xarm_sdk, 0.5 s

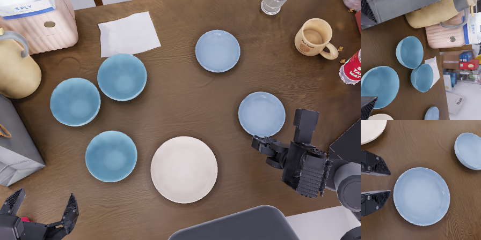R 299 -214 82, 48 16 -86, -26 -92 -31, 27. L 267 318 235, 78 -25 -58, -30 -96 1, 108. Camera 155 44 1114, 23 -5 -97, -19 -98 0
right.set_servo_cartesian([299.4, -213.9, 81.9, -160.4, -23.5, -23.8])
right.set_gripper_position(216)
left.set_servo_cartesian([267.4, 318.3, 235.0, 178.8, -54.8, -16.2])
left.set_gripper_position(850)

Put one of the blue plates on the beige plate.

right.set_servo_cartesian([351.3, -314.7, 81.7, -165.4, -25.3, -20.6])
right.set_gripper_position(223)
